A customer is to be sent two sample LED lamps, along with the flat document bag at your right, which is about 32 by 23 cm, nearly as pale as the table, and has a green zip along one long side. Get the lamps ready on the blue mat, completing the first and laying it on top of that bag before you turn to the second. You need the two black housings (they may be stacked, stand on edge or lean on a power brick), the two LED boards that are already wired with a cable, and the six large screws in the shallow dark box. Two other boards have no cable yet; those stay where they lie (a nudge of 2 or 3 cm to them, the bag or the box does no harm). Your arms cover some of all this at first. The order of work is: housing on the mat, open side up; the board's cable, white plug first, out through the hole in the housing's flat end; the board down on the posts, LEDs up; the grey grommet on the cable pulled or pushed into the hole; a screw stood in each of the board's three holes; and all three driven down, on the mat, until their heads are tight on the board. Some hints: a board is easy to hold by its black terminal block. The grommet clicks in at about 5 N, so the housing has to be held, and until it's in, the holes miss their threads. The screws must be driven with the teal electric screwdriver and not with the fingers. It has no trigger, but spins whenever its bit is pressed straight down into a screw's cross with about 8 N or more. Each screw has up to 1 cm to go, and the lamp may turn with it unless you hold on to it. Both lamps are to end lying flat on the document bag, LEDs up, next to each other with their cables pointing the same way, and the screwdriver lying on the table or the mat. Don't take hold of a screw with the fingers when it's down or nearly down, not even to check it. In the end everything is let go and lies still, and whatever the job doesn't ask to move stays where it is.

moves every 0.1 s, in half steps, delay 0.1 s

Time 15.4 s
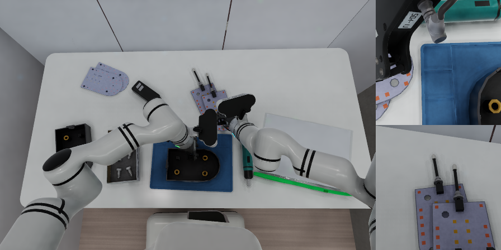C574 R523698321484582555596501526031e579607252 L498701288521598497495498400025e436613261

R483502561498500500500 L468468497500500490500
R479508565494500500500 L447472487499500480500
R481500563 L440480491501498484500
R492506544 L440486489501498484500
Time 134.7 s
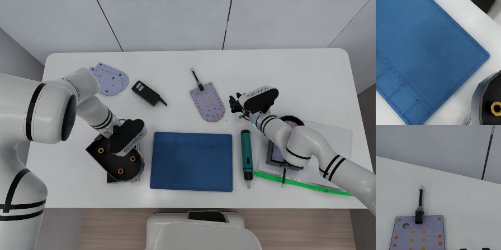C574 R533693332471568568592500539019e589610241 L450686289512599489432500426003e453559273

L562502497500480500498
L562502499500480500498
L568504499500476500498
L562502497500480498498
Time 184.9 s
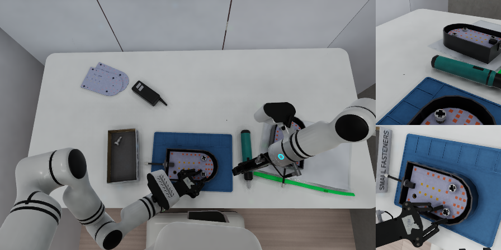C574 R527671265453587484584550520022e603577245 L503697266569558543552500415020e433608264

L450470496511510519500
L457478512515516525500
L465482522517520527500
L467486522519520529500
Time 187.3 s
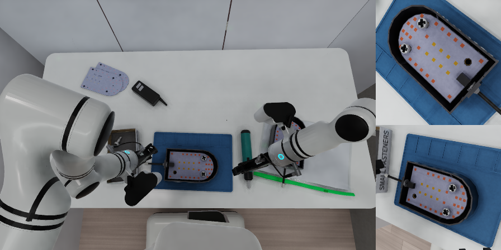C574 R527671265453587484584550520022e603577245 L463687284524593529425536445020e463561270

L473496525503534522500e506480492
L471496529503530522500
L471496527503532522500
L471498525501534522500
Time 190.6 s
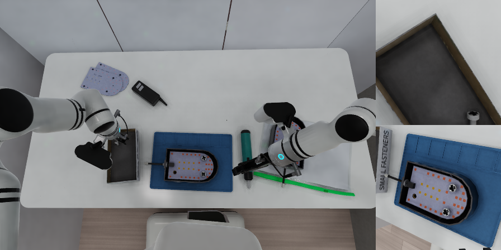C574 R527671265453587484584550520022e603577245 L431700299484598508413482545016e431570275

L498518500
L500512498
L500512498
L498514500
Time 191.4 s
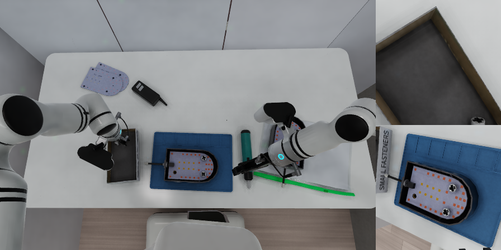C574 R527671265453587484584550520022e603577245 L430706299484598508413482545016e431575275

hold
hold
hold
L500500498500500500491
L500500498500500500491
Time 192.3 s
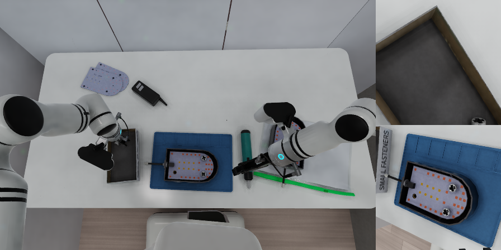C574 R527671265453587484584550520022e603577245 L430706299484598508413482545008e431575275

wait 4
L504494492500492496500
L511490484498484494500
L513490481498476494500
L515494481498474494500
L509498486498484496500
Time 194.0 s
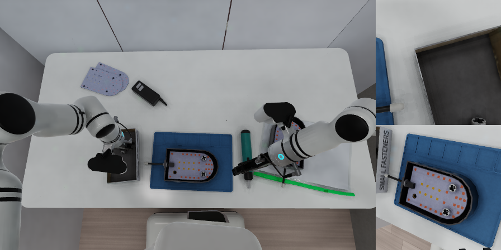C574 R527671265453587484584550520022e603577245 L436705291491600501401491514008e430573275

hold
hold
hold
L498500498498500500515
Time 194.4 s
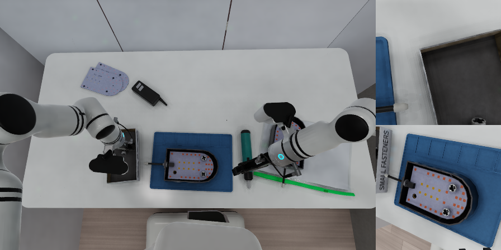C574 R527671265453587484584550520022e603577245 L436706291492600502401492512008e429574275

L498500498498500500515
L500500502500498500511
hold
hold
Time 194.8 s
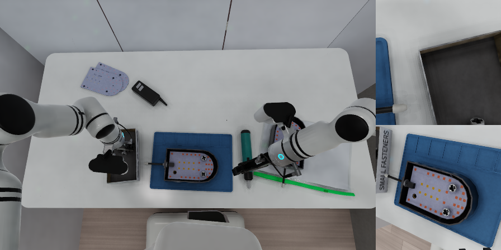C574 R527671265453587484584550520022e603577245 L436706291492600501401492512022e429574275

hold
hold
L500498494514502499500
L507506482524502497500
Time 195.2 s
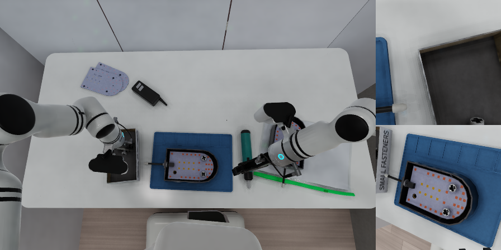C574 R527671265453587484584550520022e603577245 L435706292492600504401491510022e431574275

L507494480514510497500
L500500500500500500500
L500500500500500500500
L487496517504486496500
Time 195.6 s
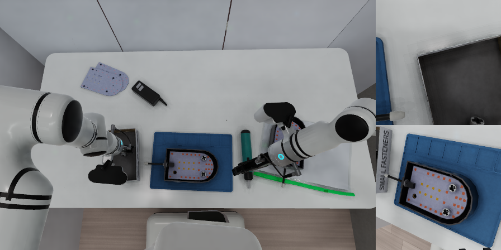C574 R527671265453587484584550520022e603577245 L435706290492599512401491511022e448570275

L487494523506488496500
L487496517504492498500
Le498498500
hold
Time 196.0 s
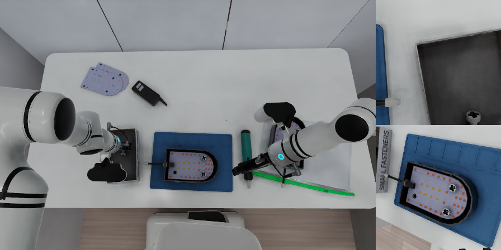C574 R527671265453587484584550520022e603577245 L434705292493599513400493505022e445570275

hold
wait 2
L498482500
L498464500
L502456500502502500500
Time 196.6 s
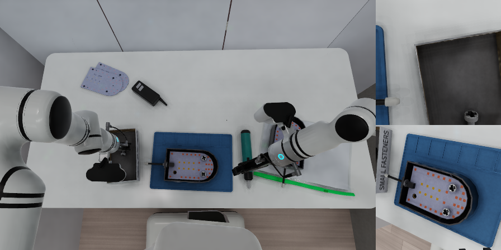C574 R527671265453587484584550520022e603577245 L434703292493599513400493504022e447568275

L504456498506502500500
L511458486516506501500e660512455
L517460477524512501500e669542440
L516462467530516503500
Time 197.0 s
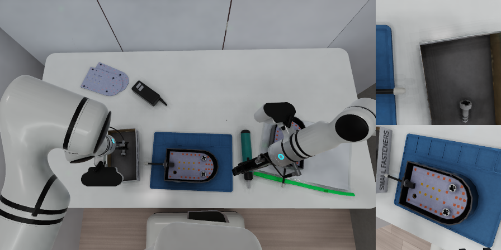C574 R527671265453587484584550520022e603577245 L435694292494597522400493504022e463566270

L512466461530512501500
L502482468516508503500e535532474
L497496482e502502498
hold
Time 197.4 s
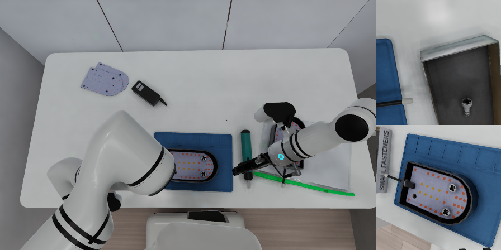C574 R527671265453587484584550520022e603577245 L437689287496592538401491510022e479575261

hold
hold
L495524486504490492500
L491542476509482486500
L491538470502488490500e457540524
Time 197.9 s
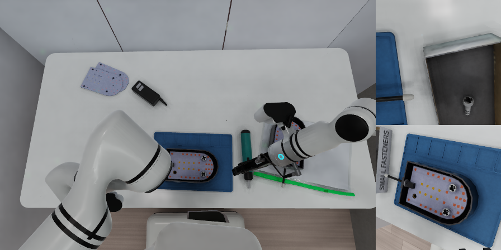C574 R527671265453587484584550520022e603577245 L436691286497591542400495505022e477578262

L497534486502494494500e453520528
L496534506504492494500
L500534502502494494500
L500526504e465510516
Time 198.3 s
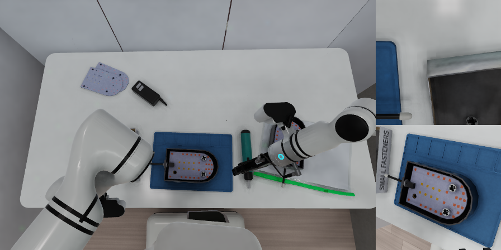C574 R527671265453587484584550520022e603577245 L435698284499590543400499499022e470585266

L500522506e463498520
L498516510
L500514508
L500512506
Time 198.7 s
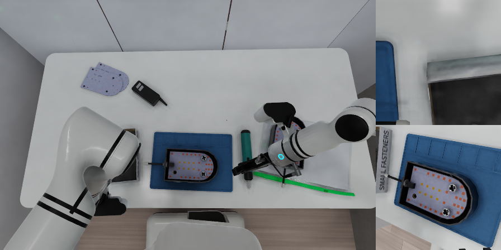C574 R527671265453587484584550520022e603577245 L435702285499590544400500499022e464586269

L500512506e475498511
L500514506e471498513
L500510508
L500504504
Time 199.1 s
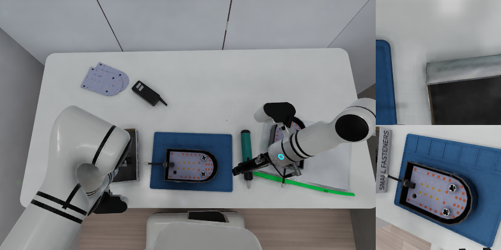C574 R527671265453587484584550520022e603577245 L435705286499590544400500499022e461586270

hold
hold
hold
L500500500500500500487
L500500500500500500487
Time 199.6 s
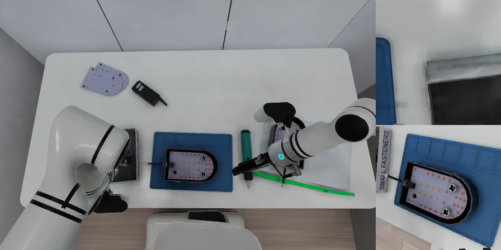C574 R527671265453587484584550520022e603577245 L435705287499590544400500499020e461587270

L500500500500500500492
L500500500500500500495
L500500500500500500494
L500500500500500500494
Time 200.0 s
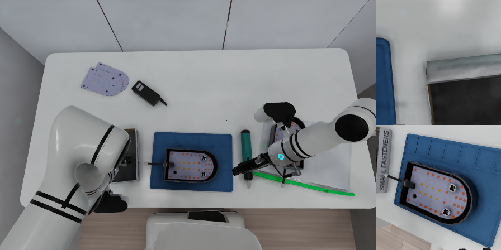C574 R527671265453587484584550520022e603577245 L435705287499590544400500499015e461586270

L500500500500500500504
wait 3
L503472486
L503444472500498498500
L513448473499488486500
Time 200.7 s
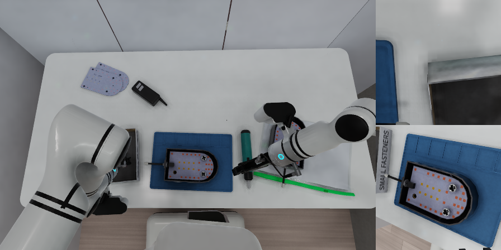C574 R527671265453587484584550520022e603577245 L435702285500590544400500498015e460585270

L525464481499478474500e449470522
L525478489499472472500e437480521
L520488491497470472500
L524492493497474472500
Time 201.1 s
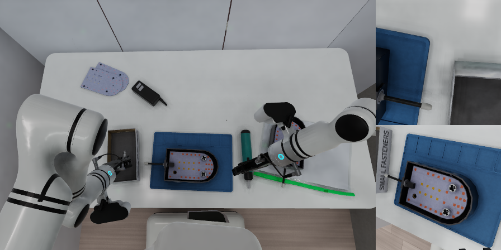C574 R527671265453587484584550520022e603577245 L440695281509590543403517483015e452579274

L522494493497474472500
L522494491495474472500
L522494491493474472500
L524494493493474472500
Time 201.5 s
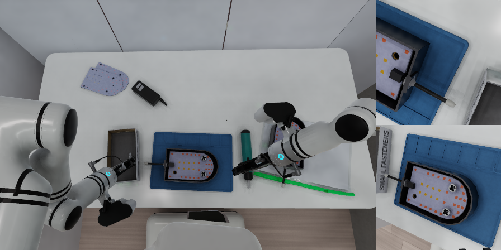C574 R527671265453587484584550520022e603577245 L446694279519588543414536465015e441579275

L522494495491474474500
L522494495491474474500
L522494497491476474500
L522494493489476471500e440500491
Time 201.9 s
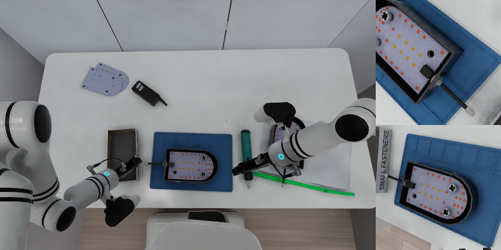C574 R527671265453587484584550520022e603577245 L452693277529586542430549448015e431578275

L522494495489476473500e441500487
L520496495487474473500
L522494495487476473500
L520494495487478475500
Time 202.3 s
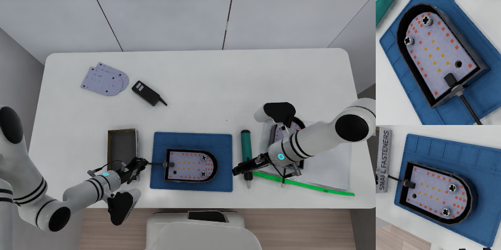C574 R527671265453587484584550520022e603577245 L458691276540583540452556432015e420578273

L524496495485478473500
L524496495485478473500
L520496495485478475500
L522496493483478475500
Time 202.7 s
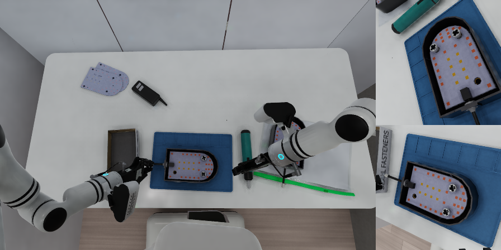C574 R527671265453587484584550520022e603577245 L463690274549578539476555420015e413580270

L522496493481480475500
L524494493481480475500e463510478
L522496495481480475500e465514476
L520496493481480475500
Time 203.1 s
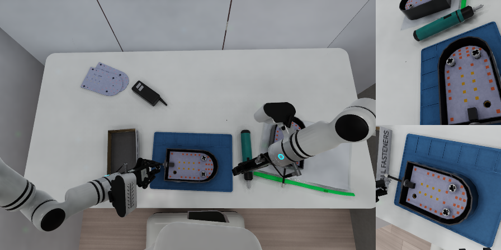C574 R527671265453587484584550520022e603577245 L469689273558573536499545411015e407582266

L520496493481482477500
L524496493479482475500
L524496493479484475500
L524498491477484477500
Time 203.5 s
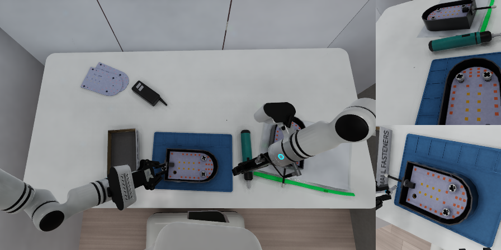C574 R527671265453587484584550520022e603577245 L474687271566567534519529406015e403585263

L526496491477486477500
L528500491477486477500
L526504493477486479500
L518504495487492485500
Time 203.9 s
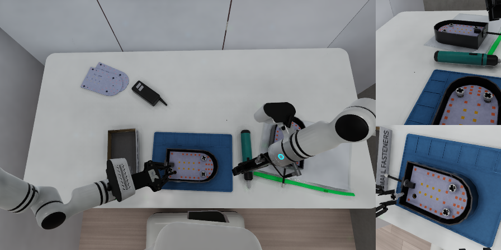C574 R527671265453587484584550520022e603577245 L479687270573561531534507406015e402589261

L508508498496498494500
L504512498
L504514496
L504514496498500498500
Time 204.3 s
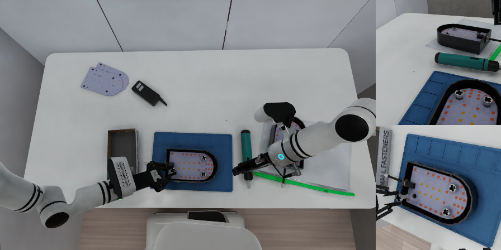C574 R527671265453587484584550520022e603577245 L480689270575559531536502407015e403592261

L506514496496500496500
L504514496
L502508496
hold
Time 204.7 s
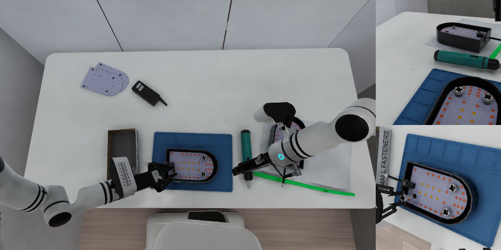C574 R527671265453587484584550520022e603577245 L481692270576558530536500407015e404595260

hold
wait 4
L498504500
L496508502
L498512502
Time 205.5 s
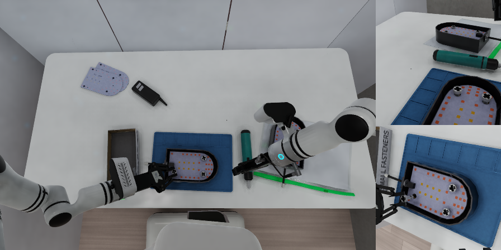C574 R527671265453587484584550520022e603577245 L481692269576558530536500407015e404595260

L500514500
L500512498
L500510498
L500512500
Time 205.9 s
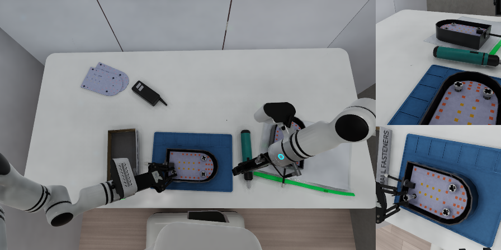C574 R527671265453587484584550520022e603577245 L481695269576558530536500407015e405597259

L502514500
L500512500
L500506500
hold
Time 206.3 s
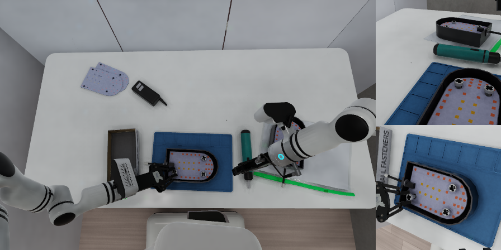C574 R527671265453587484584550520022e603577245 L481697269576558530536500407015e406599259

hold
hold
R514516501495506484528 L500500500500500500514
R528532501489512469528 L500500500500500500506
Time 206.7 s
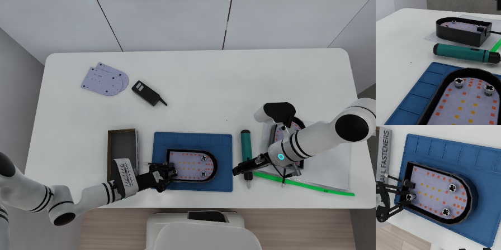C574 R528672265455588484586548518027e602577247 L481697269576558530536500407017e406599259

R530536501490510465518 L482486499500504502500
R532538502490510463500 L462472498500508504500
R532538502492510464500 L469476531500520510500
R532538502494510464500 L487488557499530516500
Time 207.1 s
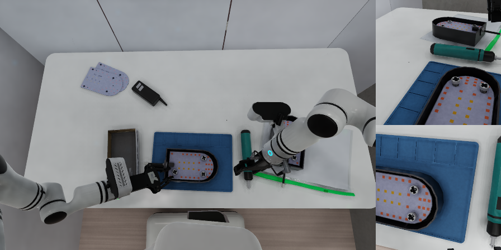C574 R534679266476595480596526506049e593575255 L477694269576560524532498405021e406594261

R530534501496510466500 L501490572505534516500
R524528501495508472500e459526524 L501494558503532512500
R520524501497506478500e469532515 L504496546504526508500
R508512500498504490500 L503496528504516504500
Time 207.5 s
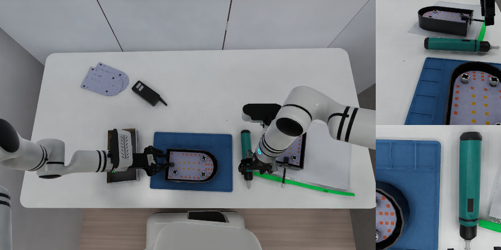C574 R540686266497598478600503498049e584577262 L476693280574567508512499401021e416585270

L503496520502512504500
L501498518500514504500
L505496524502514502500
L503498518502512502500
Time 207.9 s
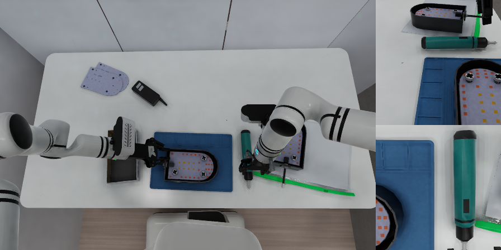C574 R541687266499597478600500497049e582579262 L476692284572569501503499400021e422584272

Re502514496 L503498516502510502500
Re502514496 L501498516500510502500
R498502496 L501498516500510502500
L503498514502508502500
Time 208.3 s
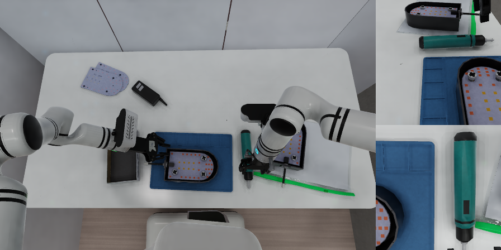C574 R541687266499598478600500497049e583580262 L476692287571570496496499400021e425585273

L504498506
hold
hold
hold
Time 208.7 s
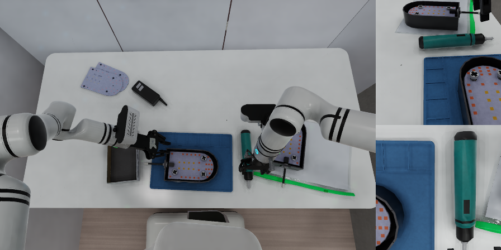C574 R541687266499598478600500497049e583581262 L476692288570571495494499400021e426586273

hold
hold
R501520522 L500500500500500500495
R502542542 L500500500500500500495
R500536534
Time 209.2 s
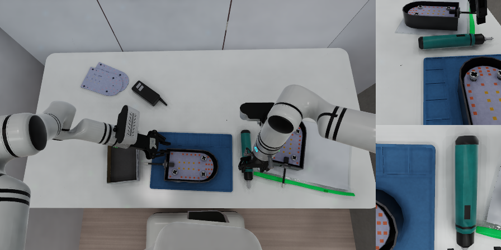C574 R541689269499598478600501498049e581583262 L476692288570571495493500400018e426586273

R501536530 L510508500
R500538534498502500500 L516516501500502500500
R503536530 L518516503
R501532516 L514514501
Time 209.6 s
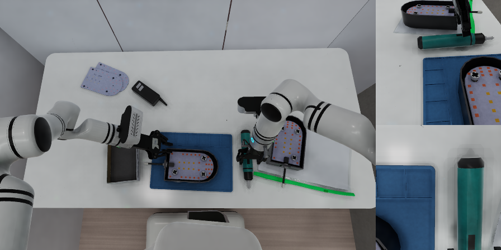C574 R541697276499597477600500497049e576589263 L478694288570571494492500400017e428588273

R498530506 L510514500
R498526500 L510512502
R500518500 L506508502
R500514498 L506506500
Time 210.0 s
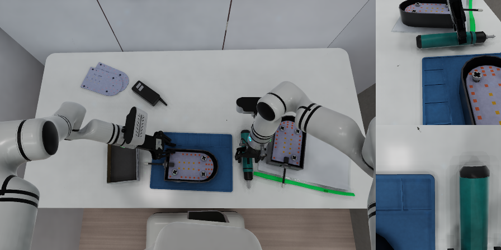C574 R541703277499597477600500496049e573593263 L480696288570571494492500400017e429590272

R502514498 L506506502
R500516496e496520492 L506506502
R500516498e496520492 L506506502
R496514494 L506506500
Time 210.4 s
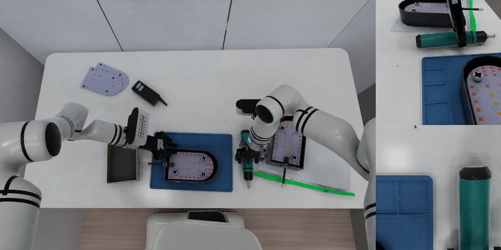C574 R542706277499597477600500497049e572595262 L481697288570571494492500400017e430591272

R500510498 L506504502
R500506500
hold
hold
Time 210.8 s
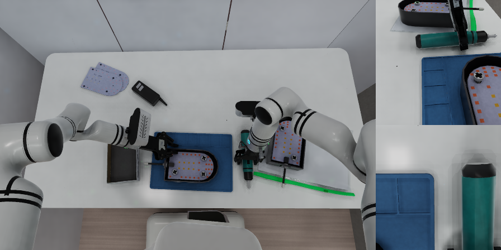C574 R541707276499597477600500496049e572597262 L482698288570571494492500400017e430592272

hold
R500500500500498500460 L500500502502500500483
R500500500500498500460 L500500500502500500483
R500500500500500500463 L498500500500500500494
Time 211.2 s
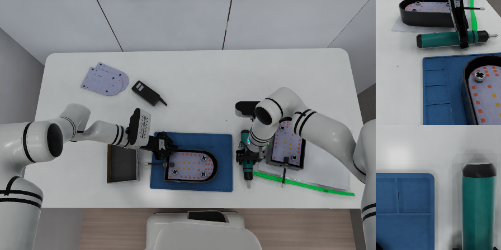C574 R541707276499597477600500497034e572597262 L482698288570571495492500400005e430592272

R500500500500500500469
R500500500500500500469
R500500500500500500469
hold
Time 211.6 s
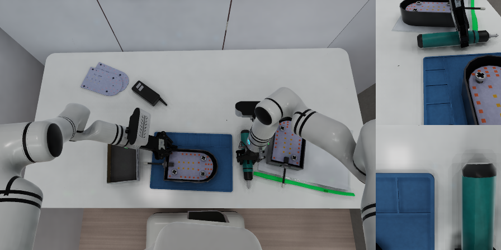C574 R541707276499597477600500497032e572596262 L482698289570571495492500400003e430592272

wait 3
R496470500502496504490
R490440502504494508490
R480438503509486520490
R472448503515480529490
R472458501517480531490
